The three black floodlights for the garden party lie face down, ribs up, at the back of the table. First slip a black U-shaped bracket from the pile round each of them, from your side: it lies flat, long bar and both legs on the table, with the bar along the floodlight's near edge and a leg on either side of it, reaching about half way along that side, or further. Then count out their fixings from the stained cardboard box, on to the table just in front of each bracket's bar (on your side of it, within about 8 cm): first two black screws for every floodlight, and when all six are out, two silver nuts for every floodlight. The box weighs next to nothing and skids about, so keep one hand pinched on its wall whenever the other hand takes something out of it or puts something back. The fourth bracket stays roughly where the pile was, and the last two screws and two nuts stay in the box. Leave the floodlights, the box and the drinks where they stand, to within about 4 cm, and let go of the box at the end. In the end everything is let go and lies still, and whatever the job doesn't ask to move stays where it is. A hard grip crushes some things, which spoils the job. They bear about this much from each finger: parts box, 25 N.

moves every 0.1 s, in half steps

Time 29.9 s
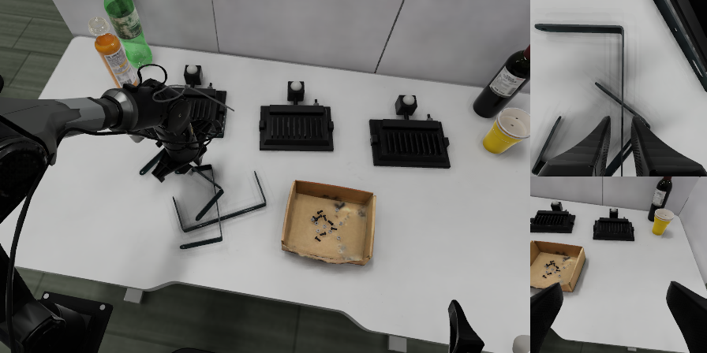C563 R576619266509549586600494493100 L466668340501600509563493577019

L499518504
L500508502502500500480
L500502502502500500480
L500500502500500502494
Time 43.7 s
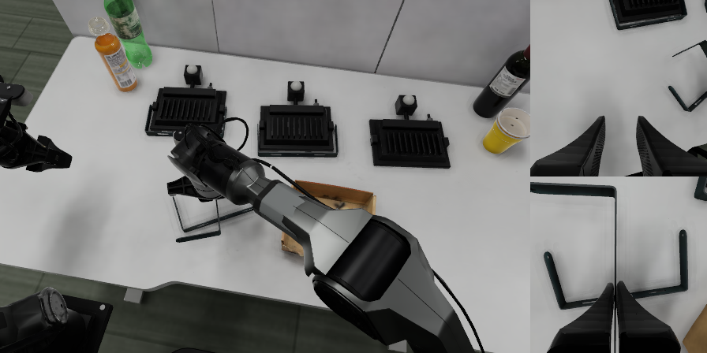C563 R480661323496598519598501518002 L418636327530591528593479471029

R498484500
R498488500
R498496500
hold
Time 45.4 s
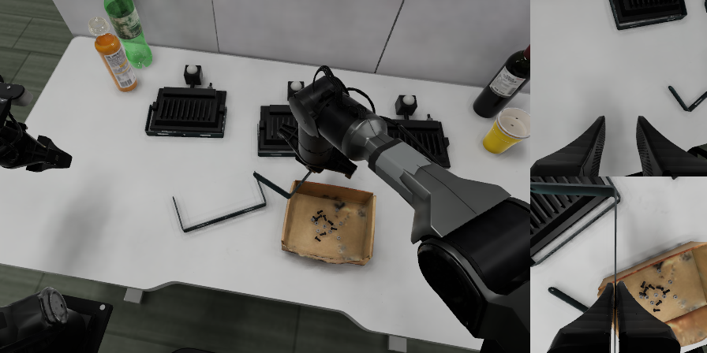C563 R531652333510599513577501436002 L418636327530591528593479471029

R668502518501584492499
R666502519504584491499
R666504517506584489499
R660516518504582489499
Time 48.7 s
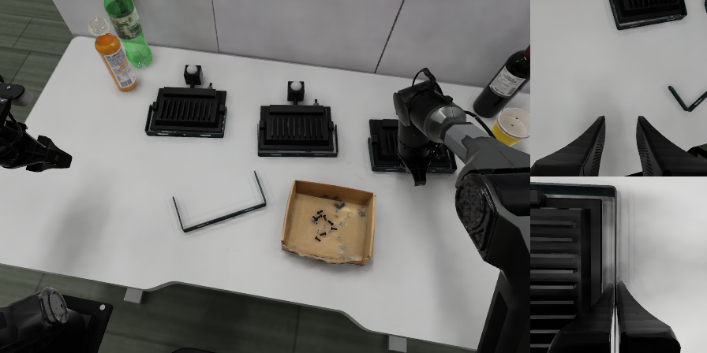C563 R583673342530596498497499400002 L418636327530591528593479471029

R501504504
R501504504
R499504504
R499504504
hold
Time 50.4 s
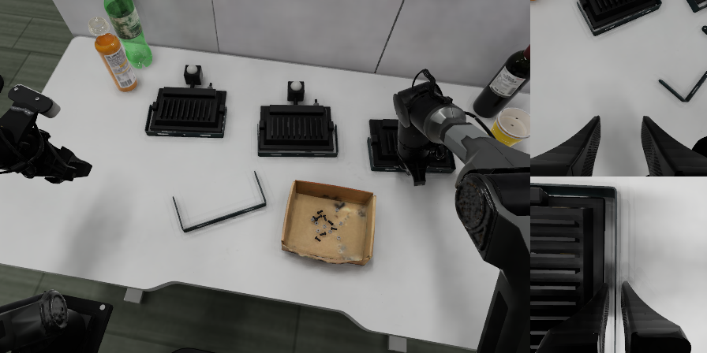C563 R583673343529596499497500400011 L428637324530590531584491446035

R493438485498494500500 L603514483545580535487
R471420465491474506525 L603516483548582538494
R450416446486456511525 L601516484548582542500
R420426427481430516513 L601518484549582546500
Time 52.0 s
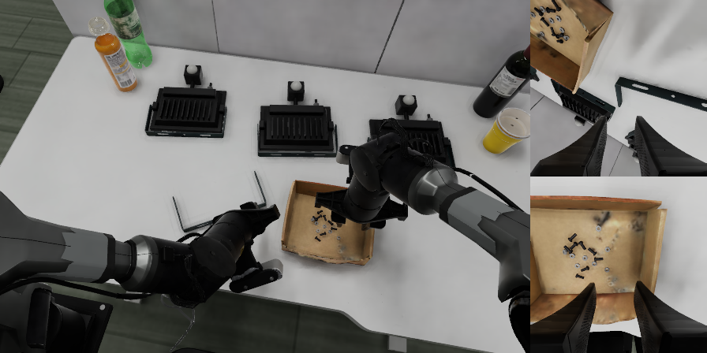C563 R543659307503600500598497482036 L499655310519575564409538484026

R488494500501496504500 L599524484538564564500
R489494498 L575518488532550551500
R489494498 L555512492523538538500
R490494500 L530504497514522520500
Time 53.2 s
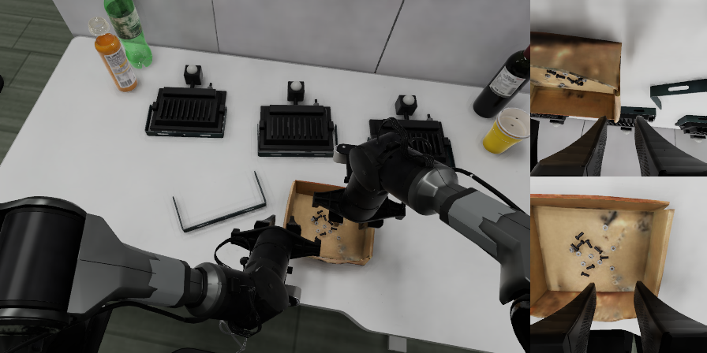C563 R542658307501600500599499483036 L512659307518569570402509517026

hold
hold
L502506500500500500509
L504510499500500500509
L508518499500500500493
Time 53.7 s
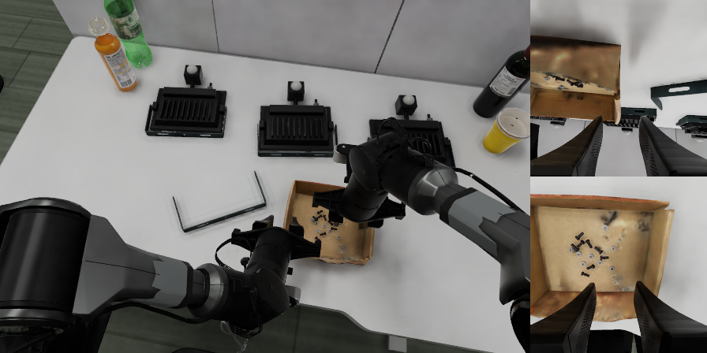C563 R542658307501600500599499483036 L512660307518569571402508518034

L510524498500500498489
L508528499500498498494
L504528499
L504522499
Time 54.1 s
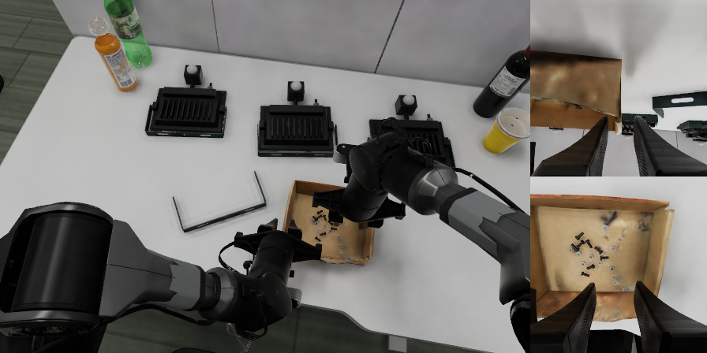C563 R542658307501600500599499483036 L513664308517568571402506518024

L504516497
L504510497
L502506498
L502504498
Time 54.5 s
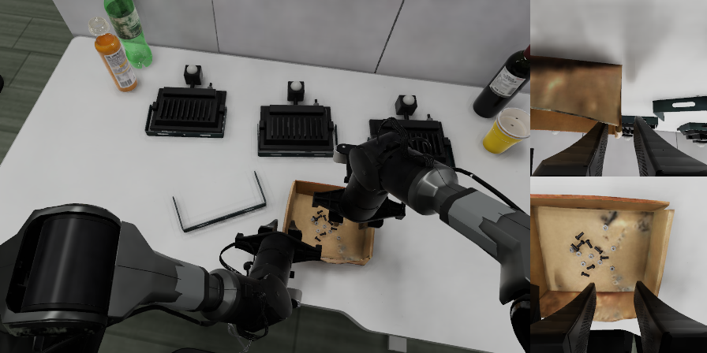C563 R542658307501600500599499483036 L513666308517568572402507517024

L502504498
R474518491487514506500 L502504498498500498482
R448536481472528511500 L500504498498500498482
R432558474461536511500 L500502500498500500494
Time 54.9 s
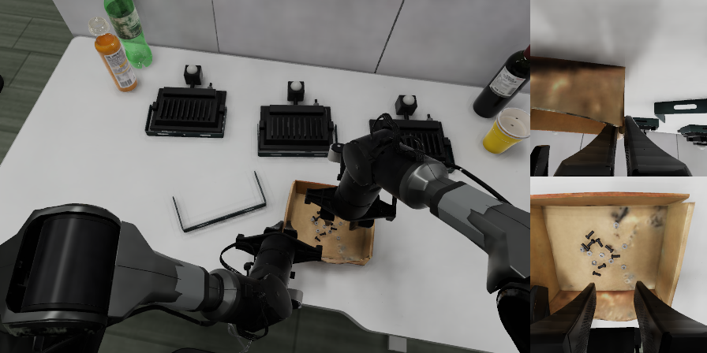C563 R538659307497600497598502478036 L513666307518568571402508517006

R433572466455538510500
R457552473469526506500
R480528481482514501500
R496510489492506499500
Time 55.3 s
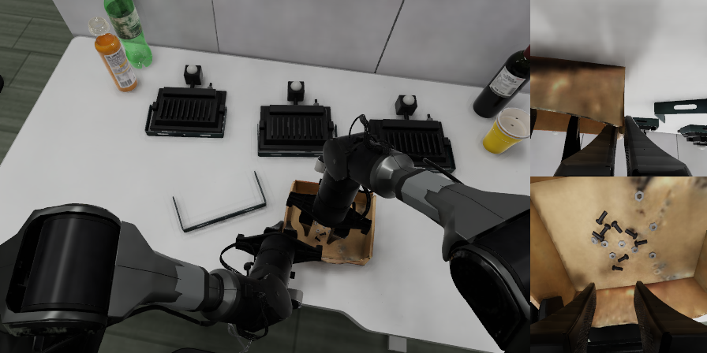C563 R529667304491598481593502463036 L513666307518568571402508517006

R501506492493502497500
R503508491495502497500
R503508491495502497500
R503508493
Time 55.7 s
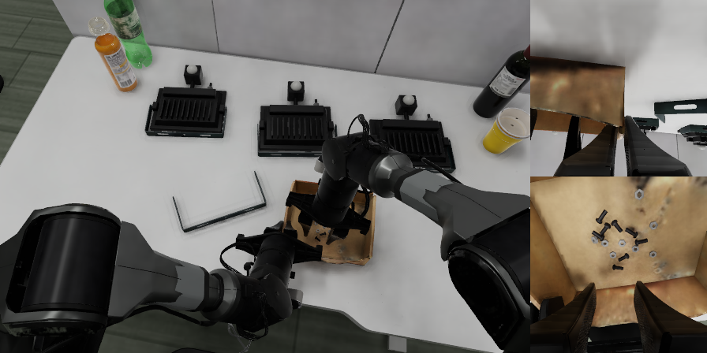C563 R529668303491598480592501462036 L513666307518568571402508517006

R503506493
R503504495
R504502497
hold
hold
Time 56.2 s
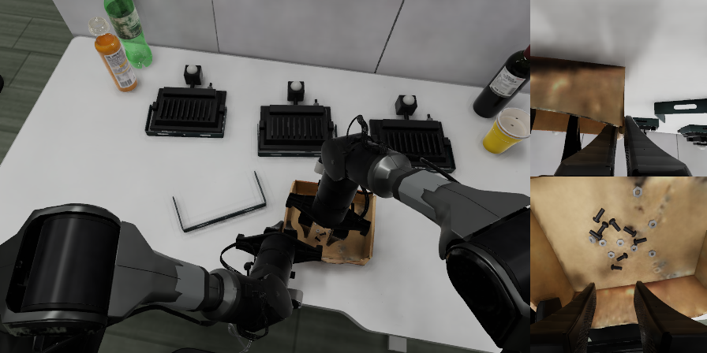C563 R529668303491597479592500462036 L513666307518568571402508517006

R502508498498500500486
R504516499498500500486
R506528501500500500493
R507536503
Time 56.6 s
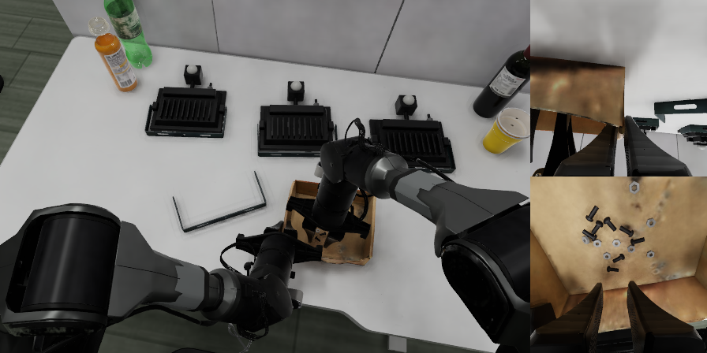C563 R530671301493597477592498462023 L513666307518568571402508517006

R503534508
R502530510
R502520510
R501516508
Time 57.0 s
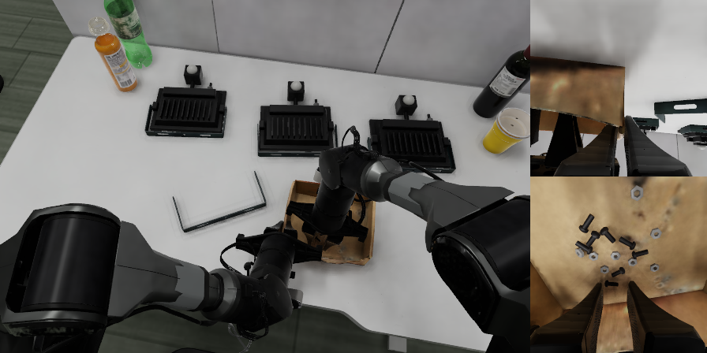C563 R530675302493597478592498462022 L513666307518568571402508517006

R501510508
R501510506
R501510504
R501510504
R501510504
R501510504
R501510504
R501508504
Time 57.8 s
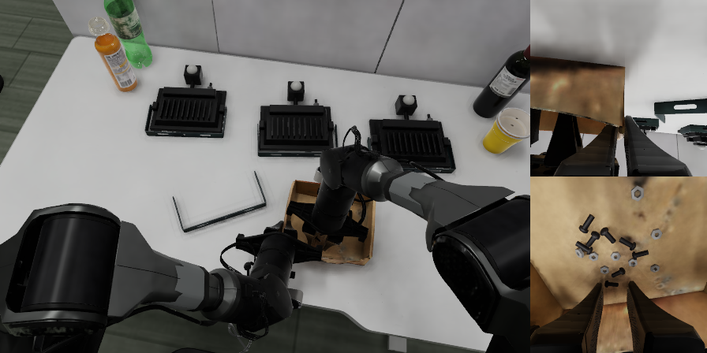C563 R530675302492597477593499462022 L513666307518568571402508517006

R501508504
R501508504
R501508504500500502495
R501508504500500502495
R503508504500500500492
R505508503500500498492
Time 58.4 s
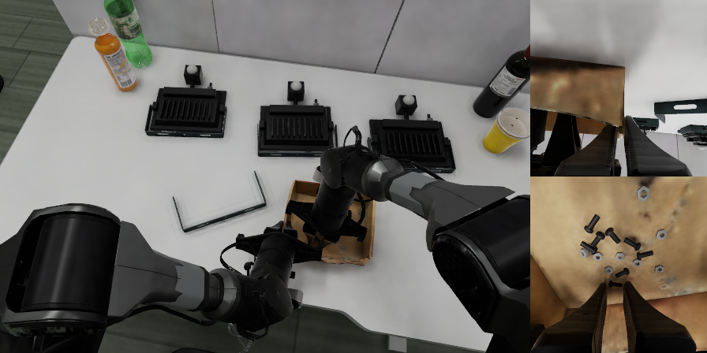C563 R529675302490597478592501462014 L513666307518568571402508517006

R506500501500500498493
R508492501500500498495
R508468501499500496495
R509446503499500496495
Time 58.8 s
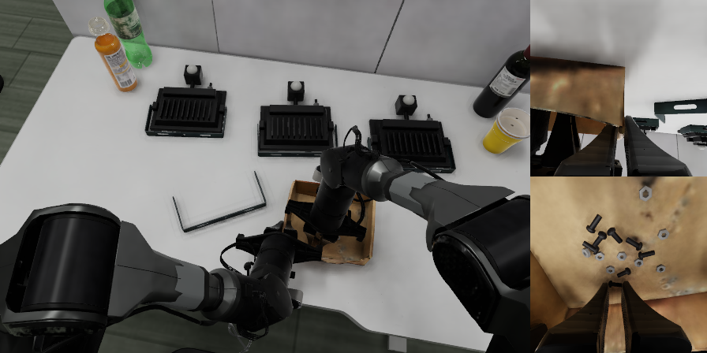C563 R529674302491597478592500462012 L513666307518568571402508517006

R509434503500500498506
R505428507
R503446508
R503464508
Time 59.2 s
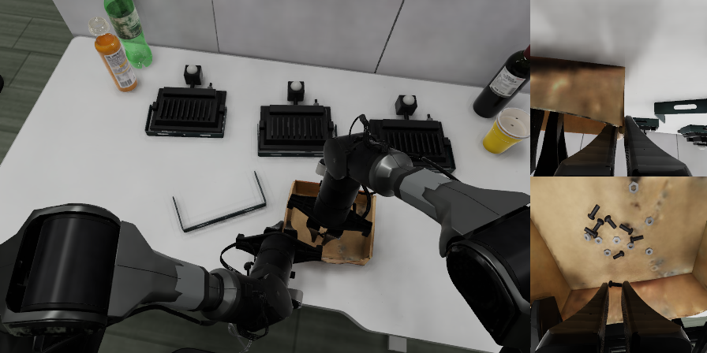C563 R530668302491597477593500462012 L513666307518568571402508517006

R501474508
R501476508
R501478508
R501478508
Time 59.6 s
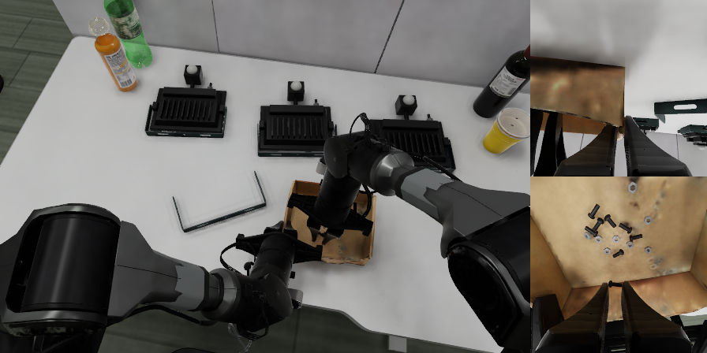C563 R530667302491597477592499462012 L513666307518568571402508517006

R501482506
R501488504
R500494502
hold
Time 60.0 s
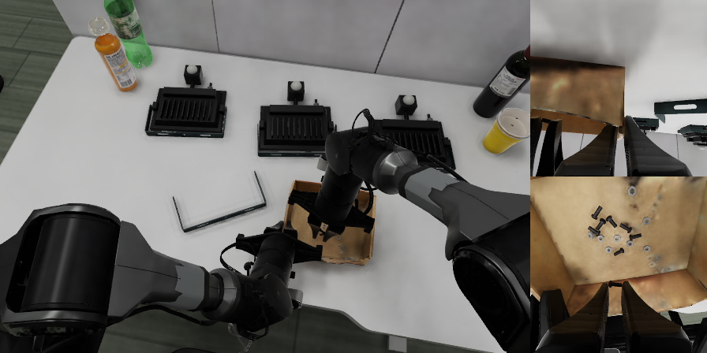C563 R530665303491597478592500462012 L513666307518568571402508517006

hold
hold
R488492510504494501500
R473482519509490504500
R439468544520476511500
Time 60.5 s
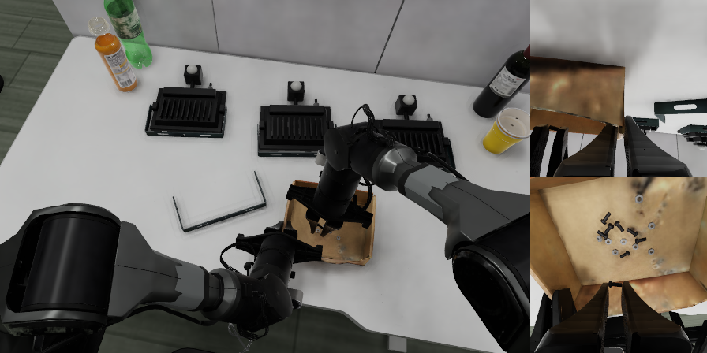C563 R528663306490598481593503463012 L513666307518568571402508517006

R410458561527464515500
R386468578535454516500
R377486583539448515500
R371510586541446513500
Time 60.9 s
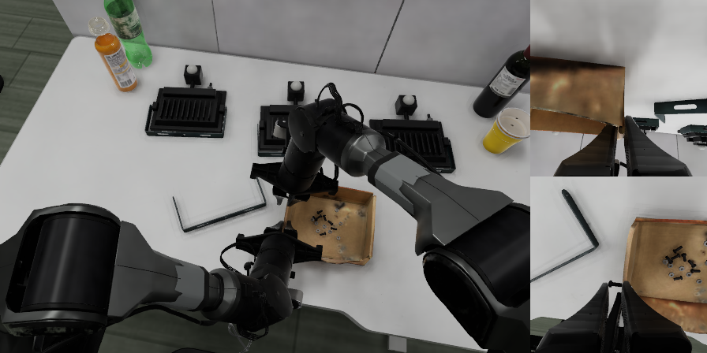C563 R511657319484599497598516488012 L513666307518568571402508517006

R367524593545446512500
R363532596548446509500
R363534598550448507500
R363534596552448505500
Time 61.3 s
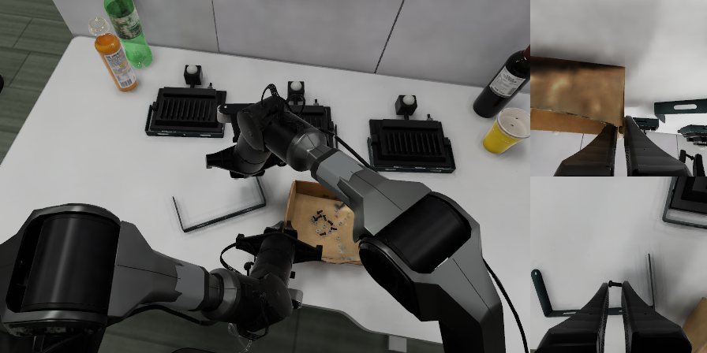C563 R489661335476596516596520521012 L513666307518568571402508517006

R365534596553450502500
R379538585547454500500
R393542572542460498500
R427546546530472497500
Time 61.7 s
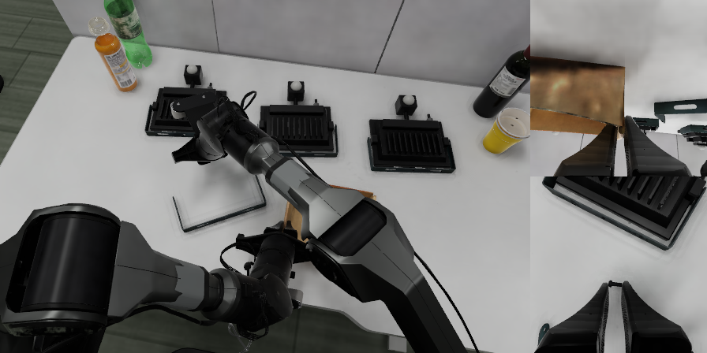C563 R472667348470590532589513544012 L513666307518568571402508517006

R456546524518482499500
R475536511510490500500
R483524505506494501500
R485512505506496501500
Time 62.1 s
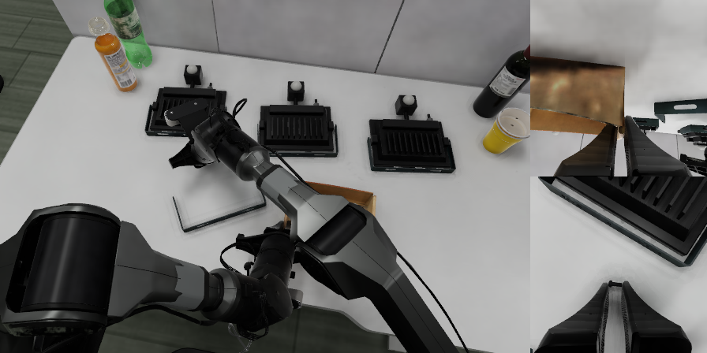C563 R468673351470589535586509550012 L513666307518568571402508517006

R486504503504496501500
R486504501504496501500
R487504498
R487506496
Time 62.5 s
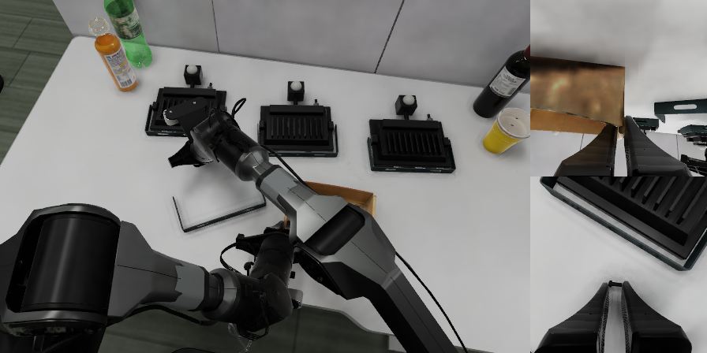C563 R468673351470588536586509551012 L513666307518568571402508517006

R489506498
R492504499
R496500501
hold
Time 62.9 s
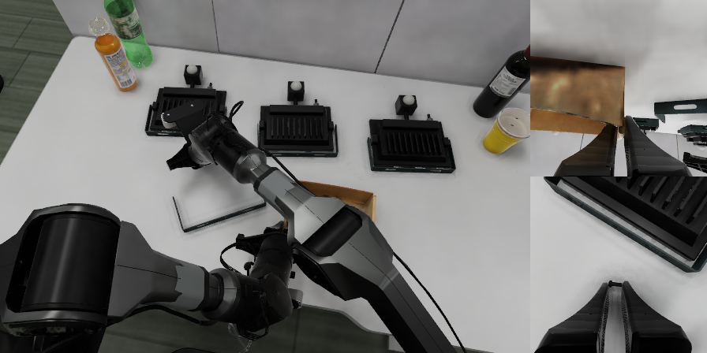C563 R467674351469588536585509552012 L513666307518568571402508517006

hold
hold
hold
R500500500500500500514
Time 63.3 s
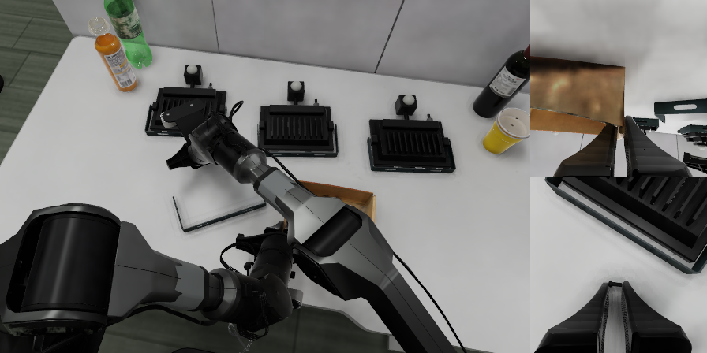C563 R466674351469588536585509552012 L513666307518568571402508517006

hold
R502500500500500500496
R502500500500500500492
R500500500500500500495
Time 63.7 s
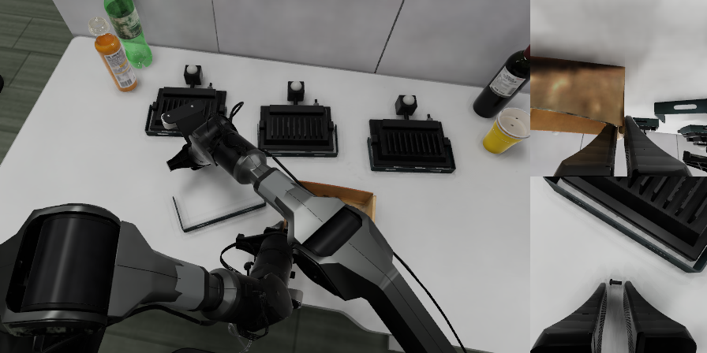C563 R467675351469588536585508552015 L513666307518568571402508517006

R500496500
R500494500
R500496500
R500494502
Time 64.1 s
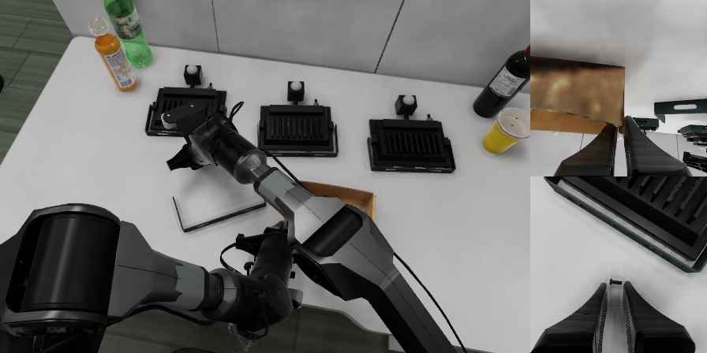C563 R467674351469588536585508552015 L513666307518568571402508517006

R500492500
R504476497500498500500
R509458494
R533436480499486494522
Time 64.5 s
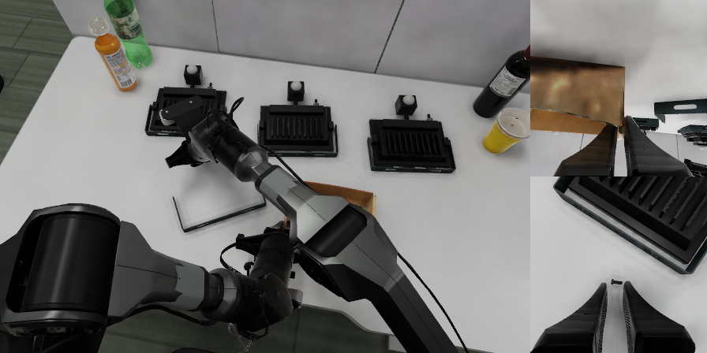C563 R467669351468587537584508554020 L513666307518568571402508517006

R554426464496476491522
R585432442496462487511
R607444432495452485500
R622460425497444486500
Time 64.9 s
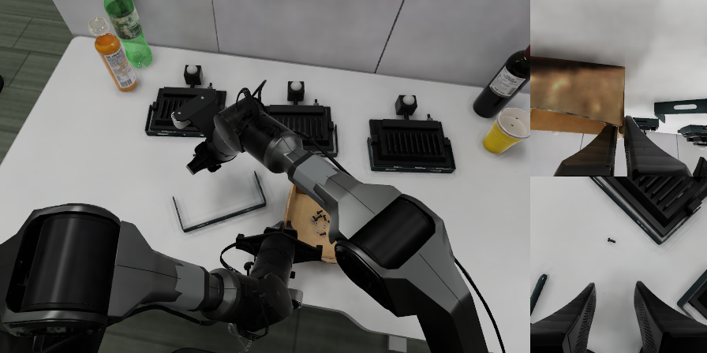C563 R481657341468591528570503572036 L513666307518568571402508517006

R626470422498440488500
R625474418498438490500
R625476416499436492500
R625484414499436494500
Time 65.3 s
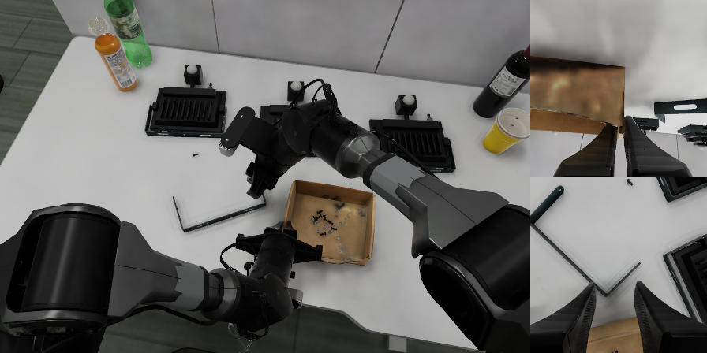C563 R503651328465592516540499592036 L513666307518568571402508517006

R626494412497436496500
R622522411496436499500
R618546411496438501500
R599574421496446501500
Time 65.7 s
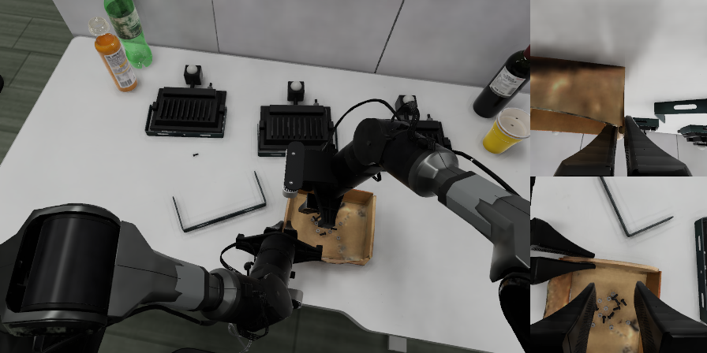C563 R524655314463593502505499600036 L513666307518568571402508517006

R581590432496454503500
R553580458497470505500
R532566476497482505500
R514542487496494503500
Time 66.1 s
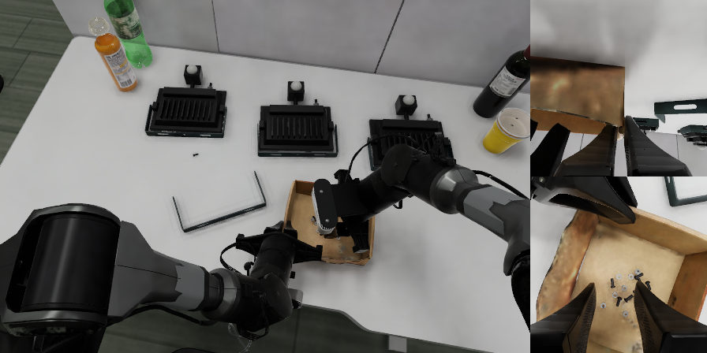C563 R533665308462593497486498599036 L513666307518568571402508517006

R504524489
R500514490492502503500
R500512490492502503500
R500510490492504503500
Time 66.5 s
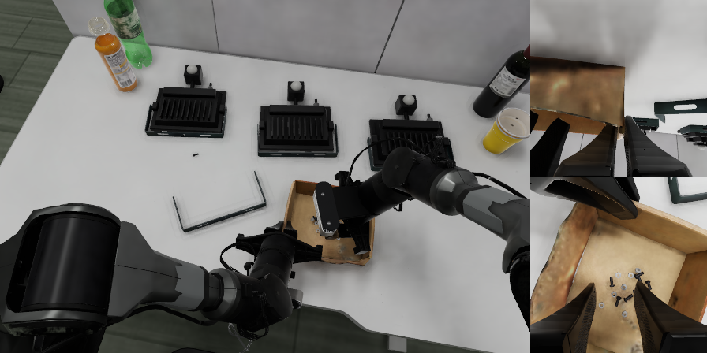C563 R533666308462592498485496599036 L513666307518568571402508517006

R500510490492504501500
R499508492492502501500
R499506494
R499502494
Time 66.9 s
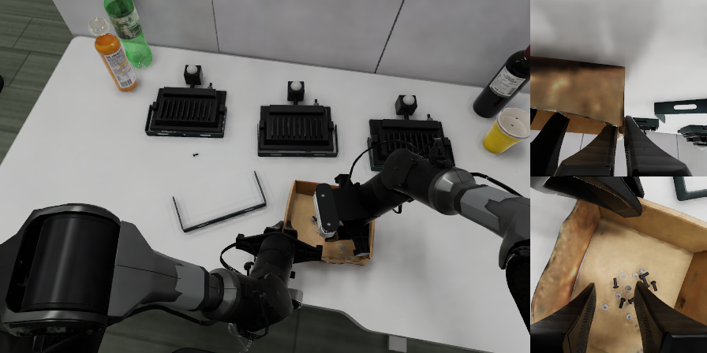C563 R533668307462592495486499599036 L513666307518568571402508517006

hold
hold
hold
hold
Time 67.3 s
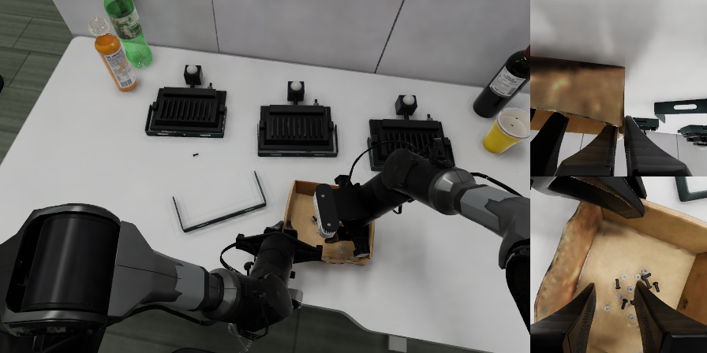C563 R533668306461592494486500599036 L513666307518568571402508517006

hold
hold
R498506502502500500495
R498512502502500500495
R496524503502500500492
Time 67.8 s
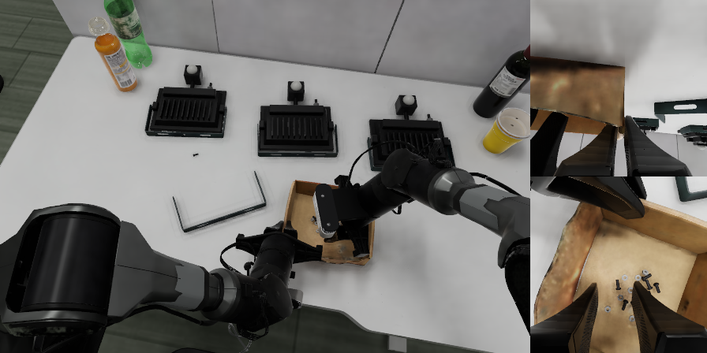C563 R533668307461592494486500599030 L513666307518568571402508517006

R497534505502500500492
R496534503502500500492
R498528502502498500492
R500522500502498498492
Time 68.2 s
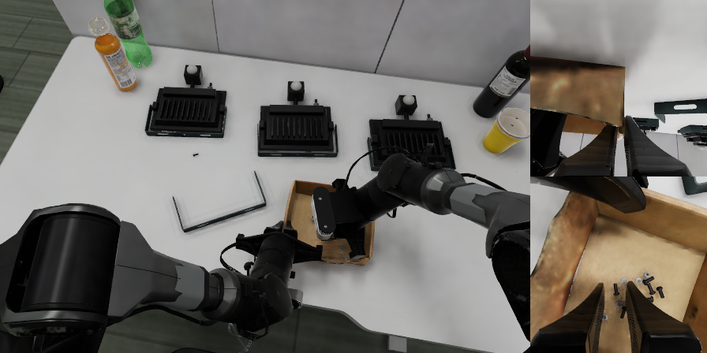C563 R532672307460592494487501599020 L513666307518568571402508517006

R500518500502498498492
R500516500502500498495
R500516500
R500514500
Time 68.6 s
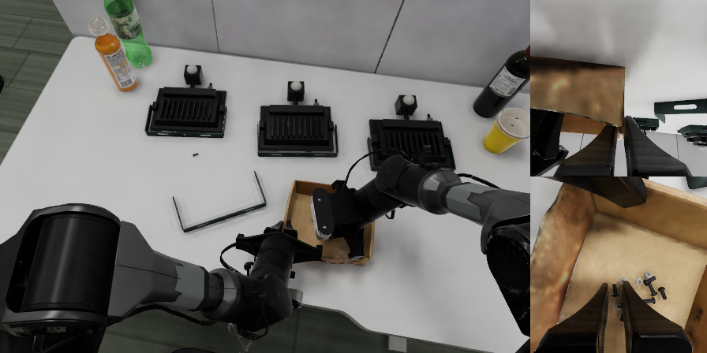C563 R532675307461592494488501599012 L513666307518568571402508517006

R500512500
R502508500
R502506498
R500506498
R500506498
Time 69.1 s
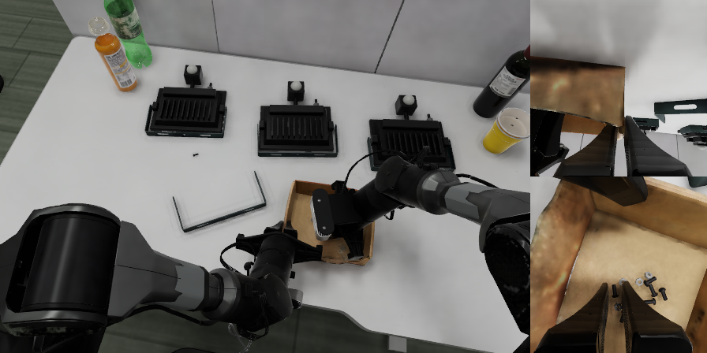C563 R532675307461592494488501599012 L513666307518568571402508517006

R502506500
R502504498
R502504498
R499504496
R499504496502498500495
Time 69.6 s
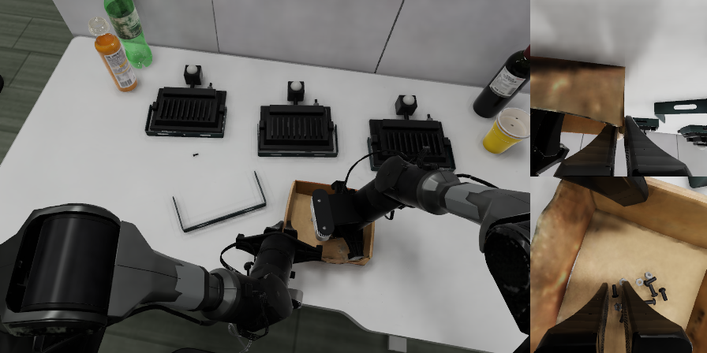C563 R532675307461592494487501599012 L513666307518568571402508517006

R499504496502498500495
R500504500502498500495
R500504502502500500495
R500504502
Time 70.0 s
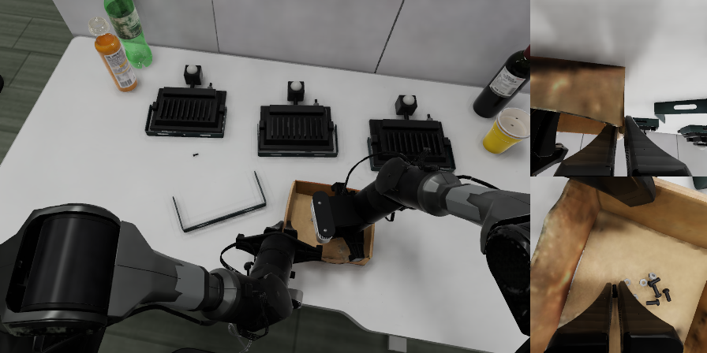C563 R533675306461592494486501599005 L513666307518568571402508517006

R500504502
R500504502
R500504502500500498506
R500504502
R500496502
R501486504
R511464506
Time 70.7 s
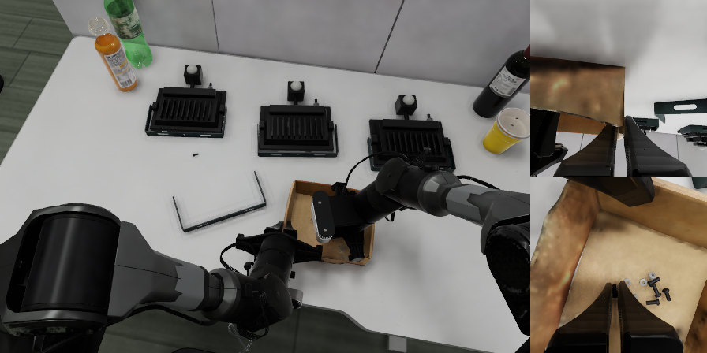C563 R533675306461592494487501599005 L513666307518568571402508517006

R520442509
R524434508
R526438509
R518458507
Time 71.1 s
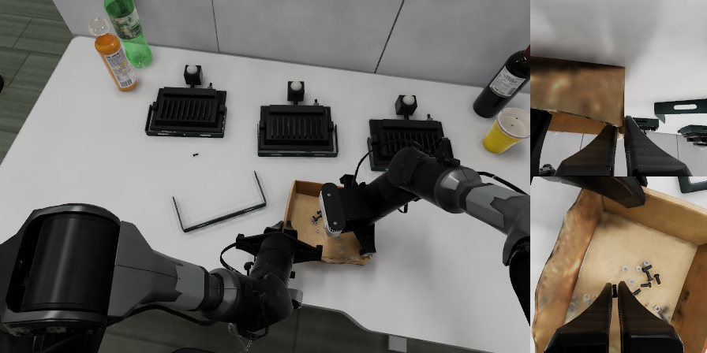C563 R536668307461592494486501599005 L513666307518568571402508517006

R511474506
R505484505
R503484508
R503486508
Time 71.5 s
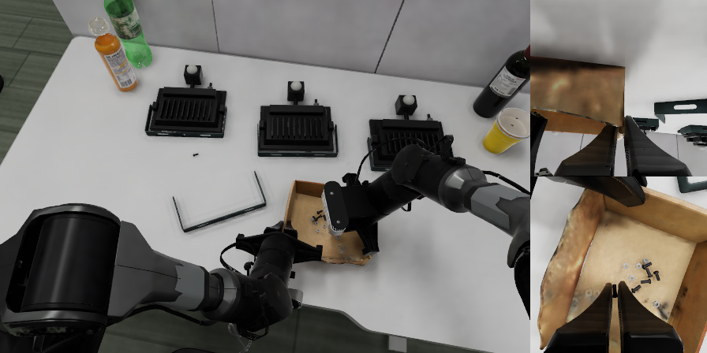C563 R536666307461592493486501599005 L513666307518568571402508517006

R503486508
R503488506
R503492504
R500496502
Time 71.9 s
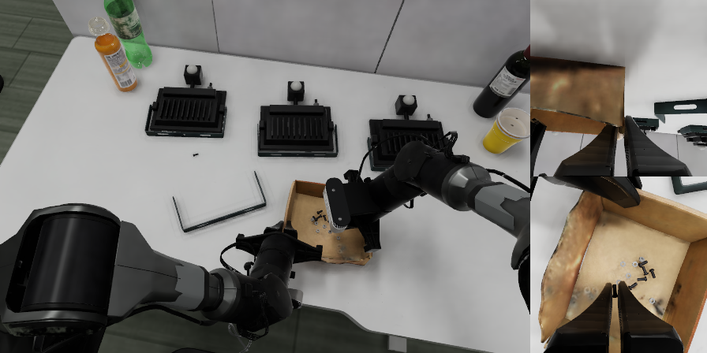C563 R537665307461592494486501599005 L513666307518568571402508517006

hold
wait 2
R485494509502506500500
R471488520502512498500
R437476544503524495500
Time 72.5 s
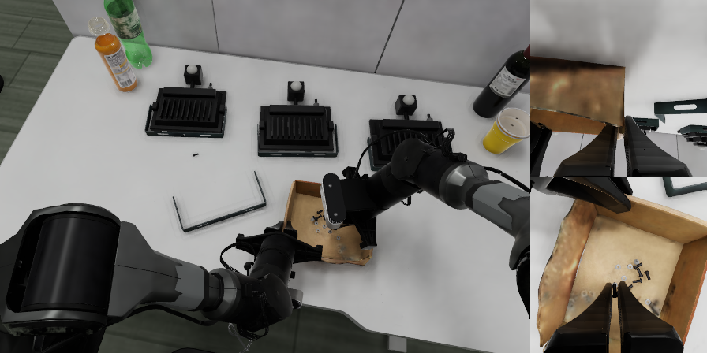C563 R534663310462592496490500600005 L513666307518568571402508517006

R410466565505532495500
R388468579505542495500
R377476585503546495500
R373494586503550495500
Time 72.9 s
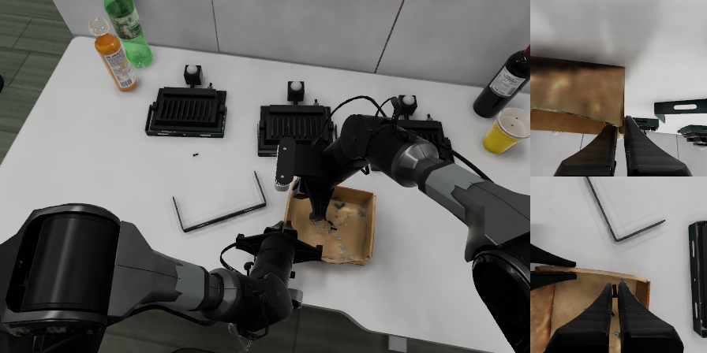C563 R516657323465593507512497599005 L513666307518568571402508517006

R371510586504550497500
R373528586504550497500
R373536586504550499500
R373542584504550501500
